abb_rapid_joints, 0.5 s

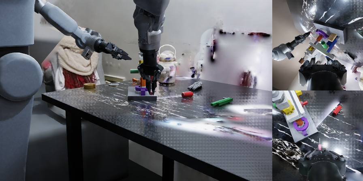R joints 22 38 -93 104 112 -32 24, 461 -188 52, 26 21 -94, 44 -90 -8, 11. L joints -4 -40 85 -71 75 2 -52, 542 68 160, 20 -95 -23, 74 30 -60, 37. Camera -278 -1018 304, 61 76 -22, 78 -62 0
T_ROB_R: MoveAbsJ [21.9,38.3,-92.7,103.9,112.2,-32.4,24.3], vmax, fine, tool0;
T_ROB_R: g_MoveTo 11.1;
T_ROB_L: MoveAbsJ [-4.4,-40.3,85.0,-70.7,74.9,2.2,-52.1], vmax, fine, tool0;
T_ROB_L: g_MoveTo 36.7;

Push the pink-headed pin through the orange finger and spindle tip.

T_ROB_R: MoveAbsJ [18.7,40.8,-89.6,109.5,131.1,-13.2,39.8], vmax, fine, tool0;
T_ROB_R: g_MoveTo 0.0;
T_ROB_L: g_MoveTo 37.6;
